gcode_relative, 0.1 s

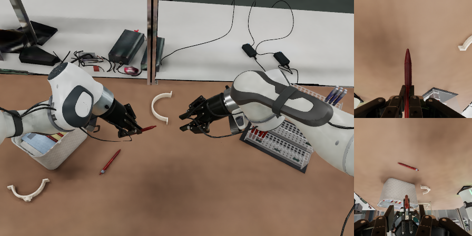R 501 -113 330, -2 75 -66, -100 -1 2, 44. L 511 43 262, 0 -59 -81, 100 -4 3, 9. Camera -10 -6 1097, 57 -9 -82, -3 -100 9

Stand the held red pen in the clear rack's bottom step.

T1 G91 G1 X-1.1 Y7.5 Z-3.8 A0.0 B0.0 C0.0 S43.6
T2 G91 G1 X-3.9 Y-9.1 Z1.0 A-0.5 B0.2 C0.4 S0.0
